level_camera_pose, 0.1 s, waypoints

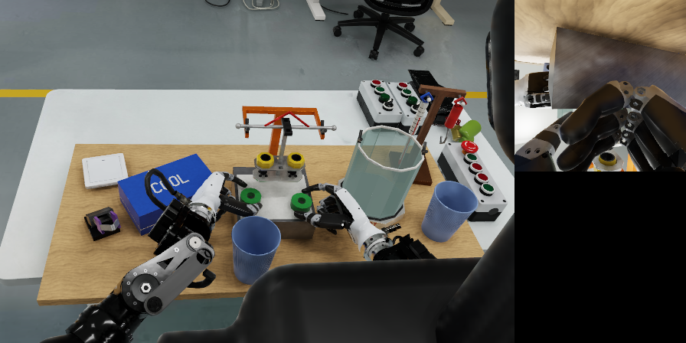R 152 657 592, -95 -12 30, 29 5 95, 54, tips -47 118 181, -49 191 195, -54 128 145, -73 134 134, -93 140 125. L 55 647 593, 87 25 43, -46 9 88, 55, tips 34 99 189, 36 187 200, 41 122 149, 63 127 142, 84 130 134. Camera 742, 7 70 71, 99 -10 0
R538664398405488530529505595054t500500500i500500500m500500500r500500500l500500500 L514662398587525543454509588055t500500500i500500500m500500500r500500500l500500500

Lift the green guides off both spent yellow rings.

R540656398408484536536503593048t500501500i499498500 L511655398590518539459508591048t500501500i500498500
